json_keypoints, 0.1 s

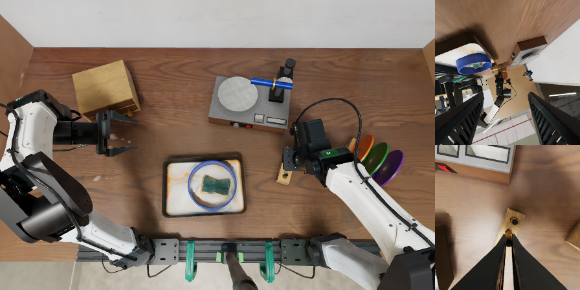R 277 -198 76, 34 -1 -94, 1 -100 1, 10. L 306 269 190, 19 -84 -51, 94 0 35, 69. Camera 64 35 786, 34 0 -94, 0 -100 0
{"right": {"points": [236.6, -196.8, 189.3, 277.1, -182.8, 76.2, 277.4, -212.7, 76.5]}, "left": {"points": [284.0, 370.0, 250.9, 347.9, 268.8, 205.7, 264.9, 269.2, 174.5]}}

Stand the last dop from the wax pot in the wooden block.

{"right": {"points": [236.9, -195.5, 187.7, 275.8, -186.9, 74.1, 276.0, -206.9, 74.4]}, "left": {"points": [284.0, 369.9, 250.8, 348.4, 268.7, 205.8, 264.6, 269.1, 174.1]}}
